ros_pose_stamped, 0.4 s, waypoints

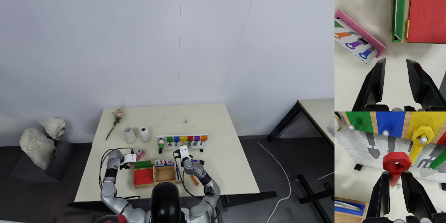R 388 -94 151, 86 19 -48, 23 -97 1, 14. L 319 249 115, 3 -23 -97, -100 -7 -1, 30. Camera -54 -19 1076, 65 0 -76, -4 -100 -3
right_pose: {position: {x: 0.3882, y: -0.0938, z: 0.1508}, orientation: {x: -0.854, y: -0.101, z: -0.507, w: 0.053}}
right_gripper: {position: 0.0135}
left_pose: {position: {x: 0.3188, y: 0.2490, z: 0.1149}, orientation: {x: 0.726, y: -0.677, z: 0.091, w: 0.075}}
left_gripper: {position: 0.0297}

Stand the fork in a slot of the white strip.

right_pose: {position: {x: 0.3088, y: -0.0974, z: 0.1678}, orientation: {x: -0.797, y: -0.318, z: -0.487, w: 0.162}}
right_gripper: {position: 0.0000}
left_pose: {position: {x: 0.3185, y: 0.2490, z: 0.1150}, orientation: {x: 0.726, y: -0.677, z: 0.091, w: 0.075}}
left_gripper: {position: 0.0300}
